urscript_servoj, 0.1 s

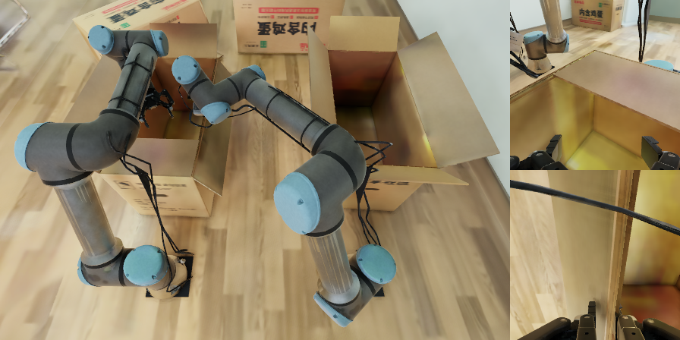R joints 130 -61 64 -118 -111 39, 585 186 325, 51 -3 -86, 6 100 0, 20. L joints 88 -62 60 -36 -116 -19, 464 352 339, -71 -42 -56, -51 86 0, 87. Camera -182 -3 1037, 53 2 -85, 0 -100 -2
servoj([2.2622, -1.0586, 1.1230, -2.0524, -1.9289, 0.6742]) # right
rq_move(198) # right
servoj([1.5442, -1.0868, 1.0415, -0.6238, -2.0307, -0.3378]) # left
rq_move(3) # left

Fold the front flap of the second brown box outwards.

servoj([2.2632, -1.0579, 1.1224, -2.0518, -1.9323, 0.6738]) # right
rq_move(255) # right
servoj([1.5448, -1.0979, 1.0701, -0.6410, -2.0299, -0.3371]) # left
rq_move(1) # left
